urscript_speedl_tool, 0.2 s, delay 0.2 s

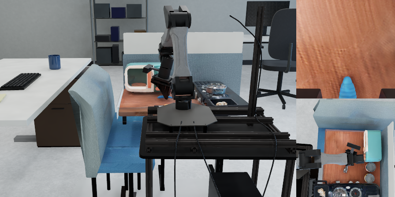R 93 429 1459, -23 97 7, 28 0 96, 19. Camera 446, 0 29 96, 100 0 0

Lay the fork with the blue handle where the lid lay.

speedl(in_tool([0.007, 0.000, -0.001, 0.00, 0.00, 0.00]), a=5)
rq_move(239)
